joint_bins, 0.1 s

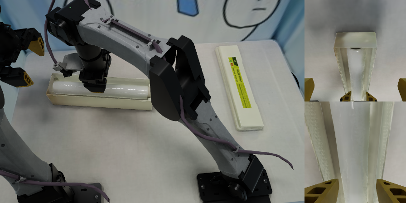R joints 48 143 137 -86 1 -32, 317 125 81, 0 -3 -100, 99 -16 0, 41. L joints 18 113 100 -85 14 -62, 337 298 139, -6 -26 -96, 99 -15 -2, 93. Camera -38 27 637, 44 -8 -89, -9 -99 4

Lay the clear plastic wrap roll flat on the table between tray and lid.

128 127 126 129 128 128 111 128 128 128 128 128 128 254
